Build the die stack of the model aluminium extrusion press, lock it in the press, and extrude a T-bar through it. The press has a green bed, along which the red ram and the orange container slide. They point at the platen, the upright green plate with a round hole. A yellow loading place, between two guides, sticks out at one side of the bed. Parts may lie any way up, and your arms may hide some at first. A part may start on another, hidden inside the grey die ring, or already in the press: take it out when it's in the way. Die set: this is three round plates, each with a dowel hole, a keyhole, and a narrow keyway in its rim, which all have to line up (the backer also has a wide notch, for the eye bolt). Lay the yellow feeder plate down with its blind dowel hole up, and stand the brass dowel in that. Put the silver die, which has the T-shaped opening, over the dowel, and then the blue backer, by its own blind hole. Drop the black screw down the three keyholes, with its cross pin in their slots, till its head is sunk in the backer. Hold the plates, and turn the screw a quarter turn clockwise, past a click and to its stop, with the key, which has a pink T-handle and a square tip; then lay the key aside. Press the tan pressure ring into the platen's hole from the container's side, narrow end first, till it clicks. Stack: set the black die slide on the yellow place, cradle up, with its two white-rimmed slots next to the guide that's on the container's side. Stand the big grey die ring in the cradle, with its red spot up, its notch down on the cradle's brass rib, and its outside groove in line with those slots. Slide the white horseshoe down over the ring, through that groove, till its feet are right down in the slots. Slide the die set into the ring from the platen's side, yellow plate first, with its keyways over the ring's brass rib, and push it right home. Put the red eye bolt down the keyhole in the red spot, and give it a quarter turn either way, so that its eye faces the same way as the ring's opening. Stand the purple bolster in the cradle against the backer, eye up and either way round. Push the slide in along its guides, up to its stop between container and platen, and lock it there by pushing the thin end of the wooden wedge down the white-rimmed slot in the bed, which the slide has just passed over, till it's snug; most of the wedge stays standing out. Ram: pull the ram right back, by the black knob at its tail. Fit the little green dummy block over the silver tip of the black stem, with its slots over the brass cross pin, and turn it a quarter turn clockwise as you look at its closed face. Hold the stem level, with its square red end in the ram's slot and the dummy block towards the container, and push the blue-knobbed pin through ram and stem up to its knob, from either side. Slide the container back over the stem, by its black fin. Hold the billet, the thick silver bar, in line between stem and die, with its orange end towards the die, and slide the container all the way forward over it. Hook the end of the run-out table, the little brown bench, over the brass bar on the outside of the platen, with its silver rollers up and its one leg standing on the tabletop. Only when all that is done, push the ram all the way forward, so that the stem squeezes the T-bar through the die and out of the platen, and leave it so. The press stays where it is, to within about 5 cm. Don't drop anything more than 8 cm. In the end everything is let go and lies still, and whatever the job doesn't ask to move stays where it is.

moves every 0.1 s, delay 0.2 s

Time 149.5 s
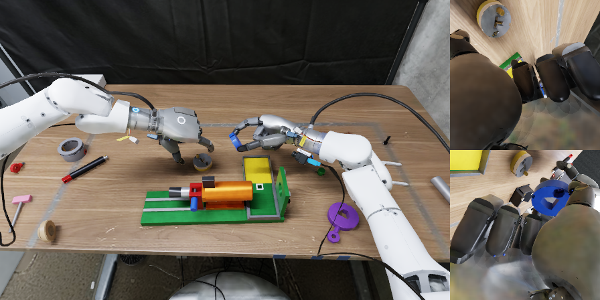C548 R508627371415547474517479404055e571601264 L474637373509595529589479541072e398564292

R480515508513491477500 L475498471488480482500
R476513509515490475500 L484502481493489491500
R475512510516489475500 L492507489498497499500
R474513509516489475500 L501501497
R474514509516489474500 L501499499
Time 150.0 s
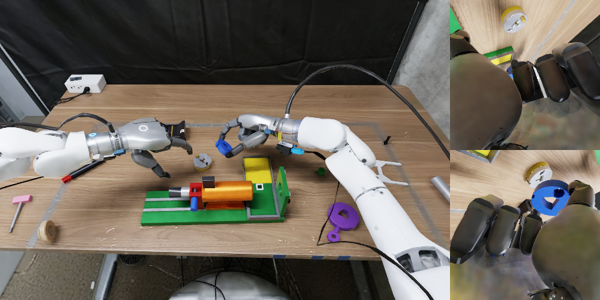C548 R499635375441578477524490404055e570598271 L464635362528594519565467569072e385567273

R474513508515489475500
R474512507514490477500
R473510507513490479500
R473511506513490480500
R482505503507494489500
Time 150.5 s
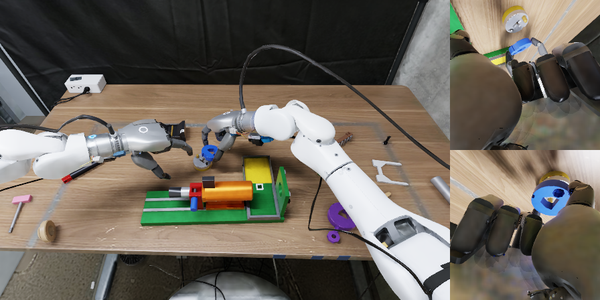C548 R488644379485599493539499408055e566593280 L464635362528594519565467569072e384567272

R491501499502498497500
hold
hold
hold
R500502499
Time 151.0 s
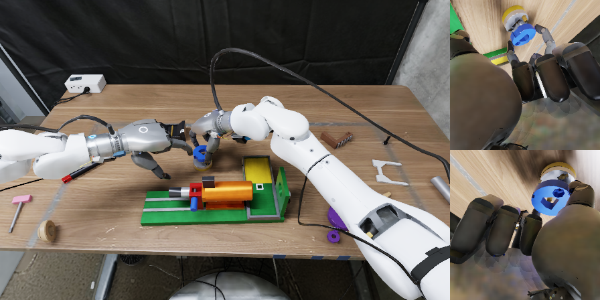C548 R482646381499600501545501411055e562591284 L464635362528594519565467569072e384567272

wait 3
R499502500
R497504501
R497503500
R497499500
R498498501
R498498501
R498498501
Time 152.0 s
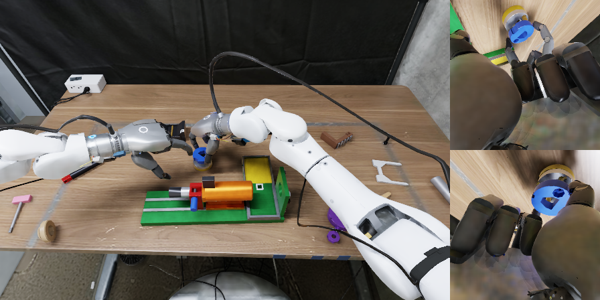C548 R482647381500600501545501411055e562591284 L464635362528594519565467569072e384567272

R499498500
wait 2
R500503500
R500506500
R500505500
R499504499
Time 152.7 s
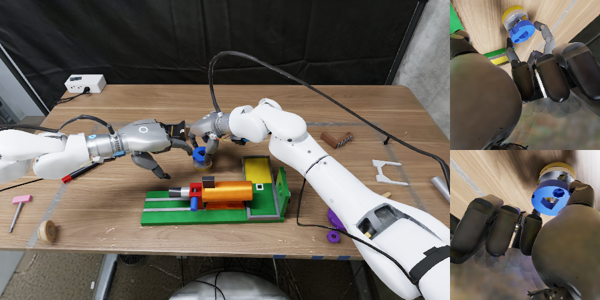C548 R481647381499600501545501411055e561591284 L464635362528594519565467569072e384567272

R499503499
R499504499
R499505499
R499506499
R500507499
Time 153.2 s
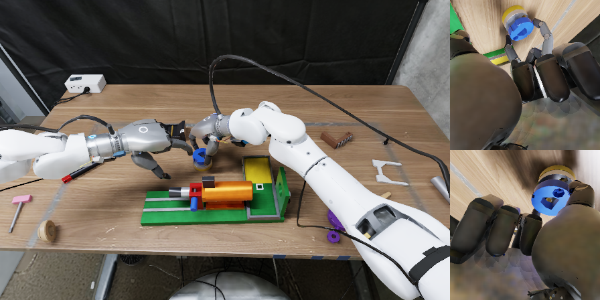C548 R481649381499600501545501410055e561591284 L464635362528594519565467569072e384567272

R500506499
R500504499
R499503499
hold
hold
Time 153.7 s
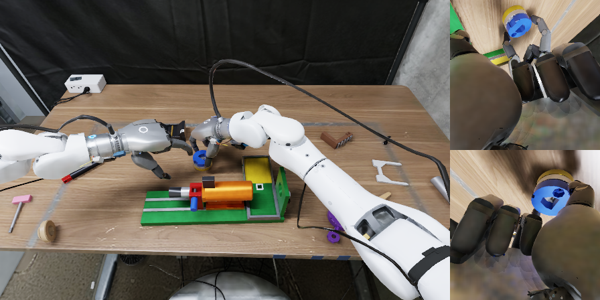C548 R481651381499600501545501410055e561591284 L464635362528594519565467569072e384567272

hold
hold
R500501499500500500522
R500501499500500500522
R500501499500500500511
hold
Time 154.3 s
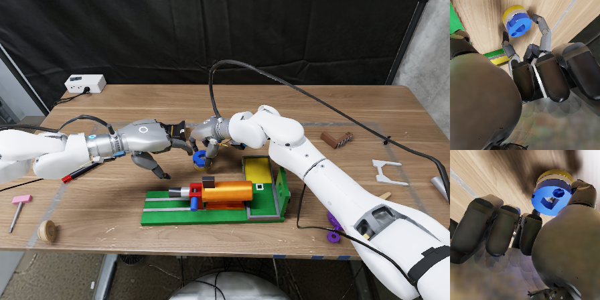C548 R481651381499600501545502411065e561591284 L464635362528594519565467569072e384567272

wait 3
R501489501
R501479501
R510476504500502499500
R521479506500504498500
R532489507500506497500
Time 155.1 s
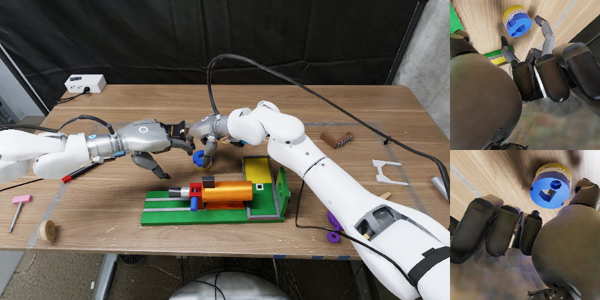C548 R481647380500600501545501411071e561591284 L464635362528594519565467569072e384567272

R538497507501506496500
R533502505500505497500
R534502505500506497496
R537502506500506496500
R538502506500506496500
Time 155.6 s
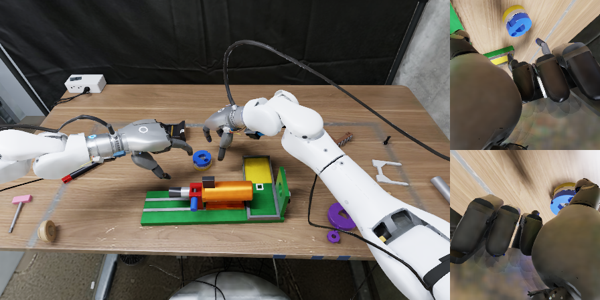C548 R494643382504600501537500407071e567592282 L464635362528594519565467569072e384567272

R539501507500507496495
R540501507500507496495
R541502507500507495500
R529502504500505497500
R529501504500504497495e514497498
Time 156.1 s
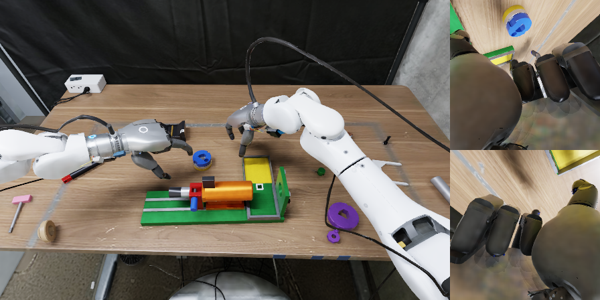C548 R511643385511599500527497404064e573593279 L464635362528594519565467569072e384567272

R535501505500505496495e516496498
R542501507500507495500
R531499505500505497500
R531500505500505497494
R536501506500506496494
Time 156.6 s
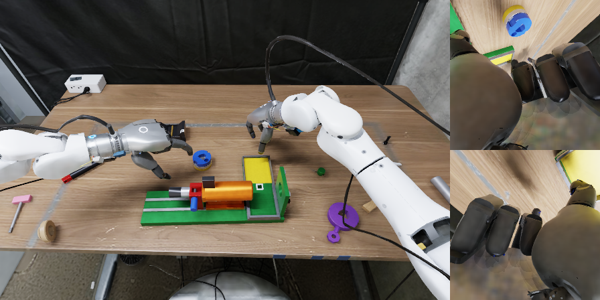C548 R526643387516599499519496402059e579592278 L464635362528594519565467569072e384567272

R542501507500507495500
R532500505500505497500
R532501504500505497495
R537502505500506496495
R543502506500507495500
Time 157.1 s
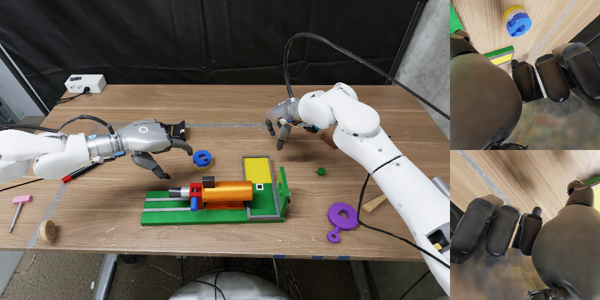C548 R540643389521598498510496401051e583591276 L464635362528594519565467569072e384567272

R532501504499506496500
R532500504499506497495
R536499506500506496495
R544499508501507496500
R532499506500505497500
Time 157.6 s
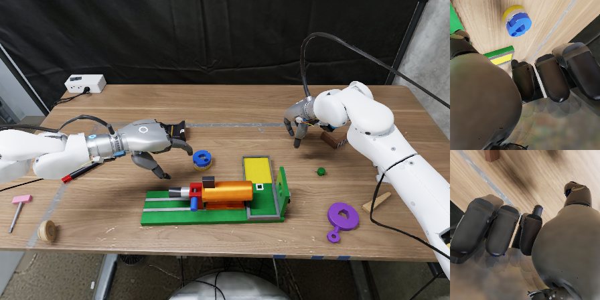C548 R556644391527596495501495400043e586589276 L464635362528594519565467569072e384567272

R532500505500505496495
R536499506500506496495
R542499507500507496500e512490503
R533498506500506497500e510491503
R533498505500505496495
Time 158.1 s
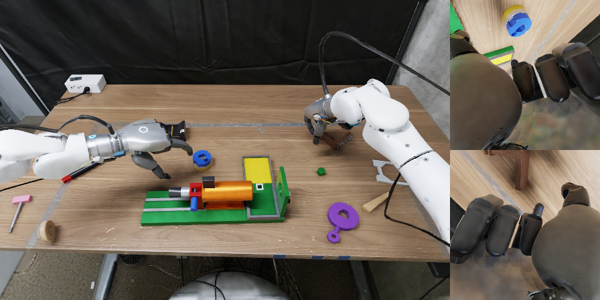C548 R572644394531595492491495401037e590587276 L464635362528594519565467569072e384567272

R535499506500505496494
R542499507500507495500
R531498505501505497500
R529498505501505497496
R535499505500506496500
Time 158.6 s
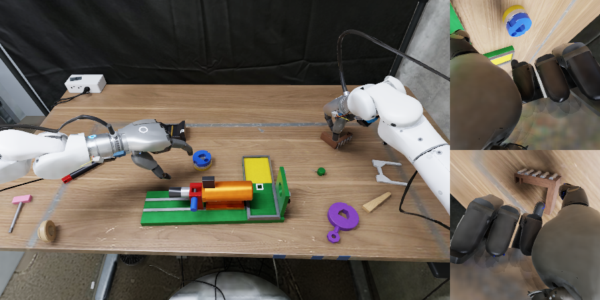C548 R587644396536593489482496402031e593584278 L464635362528594519565467569072e384567272

R541499506500507496500
R541498507500507496500
R542498507500507495500
R534497506500506496500
R531497505500505497500
